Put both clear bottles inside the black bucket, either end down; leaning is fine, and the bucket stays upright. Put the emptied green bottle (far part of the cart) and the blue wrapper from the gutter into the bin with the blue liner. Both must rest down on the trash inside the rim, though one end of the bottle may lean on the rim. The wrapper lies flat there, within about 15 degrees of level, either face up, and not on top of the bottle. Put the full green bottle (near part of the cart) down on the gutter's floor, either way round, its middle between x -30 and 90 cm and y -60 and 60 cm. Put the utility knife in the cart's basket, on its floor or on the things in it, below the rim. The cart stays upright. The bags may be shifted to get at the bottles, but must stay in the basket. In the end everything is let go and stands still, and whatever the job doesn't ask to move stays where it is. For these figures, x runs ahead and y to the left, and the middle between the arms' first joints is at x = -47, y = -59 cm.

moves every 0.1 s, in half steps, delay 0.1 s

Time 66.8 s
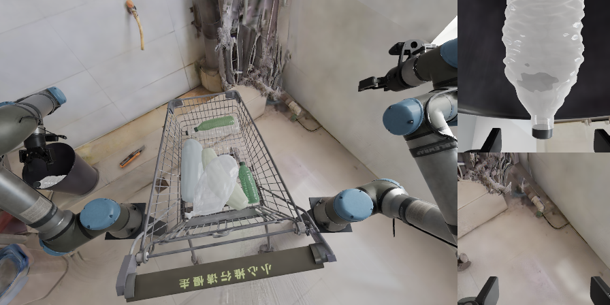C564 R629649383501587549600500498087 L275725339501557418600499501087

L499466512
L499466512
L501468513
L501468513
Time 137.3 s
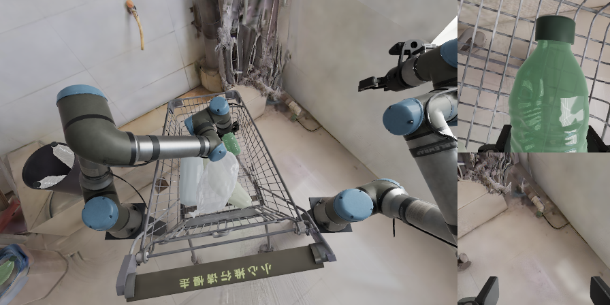C564 R629649383501587549600500498087 L496743391509599513591487539069

L501488502
L502494500
L502494500
L502494500
L502494500
L502496500
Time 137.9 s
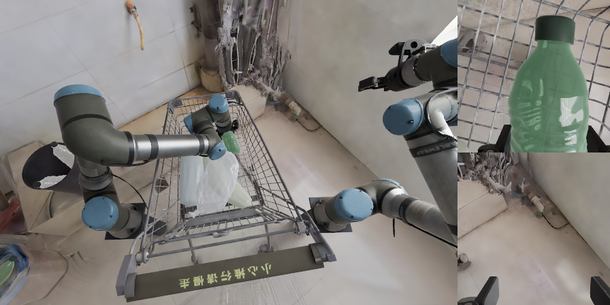C564 R629649383501587549600500498087 L496742392509599513591487539069

hold
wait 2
L499488504499496498490
L493460513492482492490
L481418524482464483490
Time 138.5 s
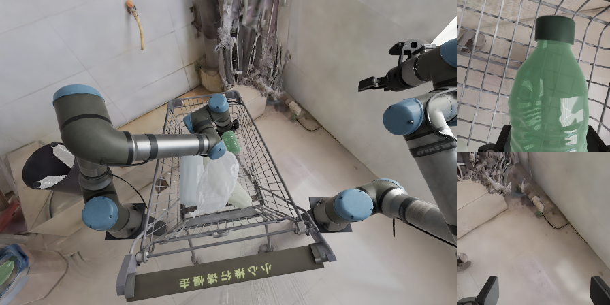C564 R629649383501587549600500498087 L496740392510599512591486540069

L470374536472446474490
L457336539465434468490
L444306539461426467490
L432288532457424466490
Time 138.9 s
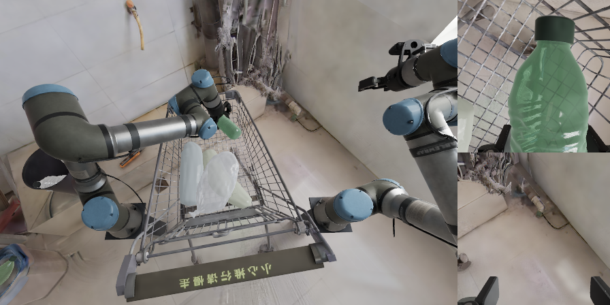C564 R629649383501587549600500498087 L490717398523597500569483570069

L423282526455426466490
L420292514457434466490
L426314506462444472490
L438352499471458478490
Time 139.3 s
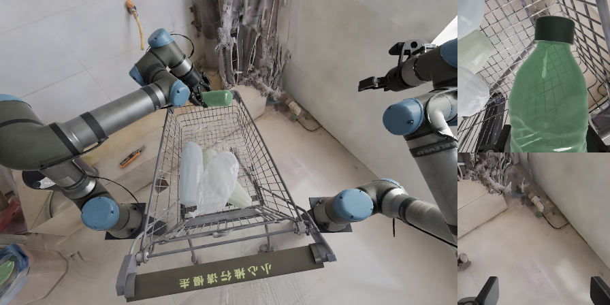C564 R629649383501587549600500498087 L475675402548587489525498597069

L460404496481472487490
L482458497491488494490
L498490500
hold
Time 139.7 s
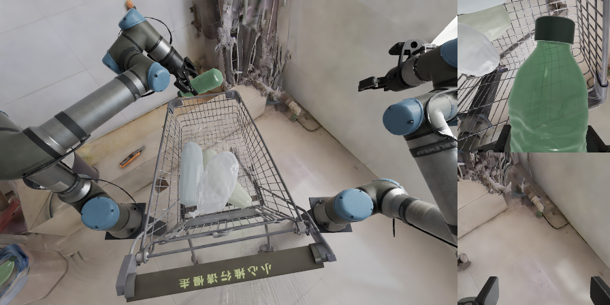C564 R629649383501587549600500498087 L470663402554583489513505599069

hold
hold
hold
hold
L498508510
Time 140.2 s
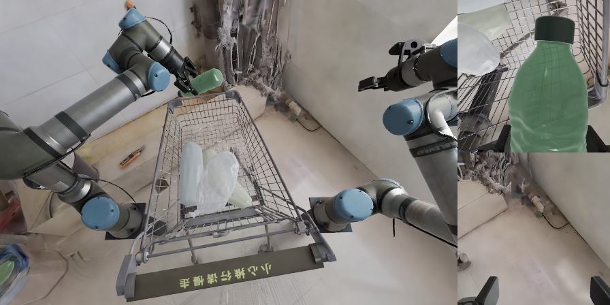C564 R629649383501587549600500498087 L470663402554583488513505599069

L488528538501496504490
L473560582502490509490
L454594629503484511490
L429630663503478513490
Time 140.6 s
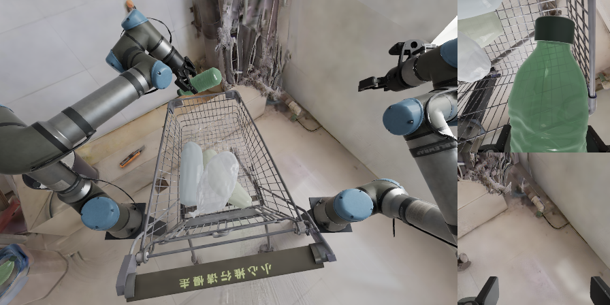C564 R629649383501587549600500498087 L466672414551585492508505600069

L400662689502476517490
L363696704503472521490
L402634634502482515490
L375654631500480516490
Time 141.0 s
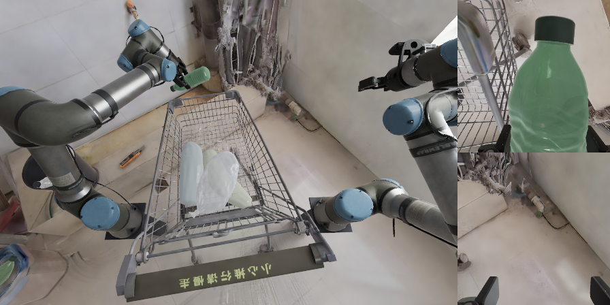C564 R629649383501587549600500498087 L445703447542591500492503600069

L340686639499478518490
L350670625498480516490
L333684604498480516490
L298712595497478518490
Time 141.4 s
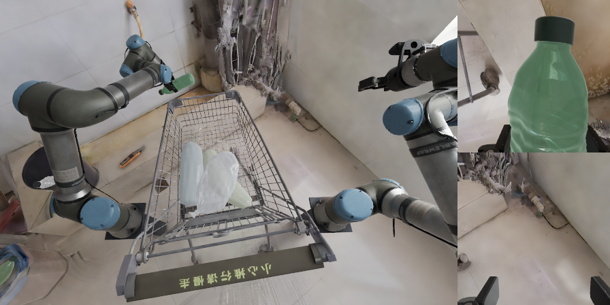C564 R629649383501587549600500498087 L424727465534594503482503598069

L312694582497478518490
L303700552496480517490
L282718530494478517490
L299700525494480517490
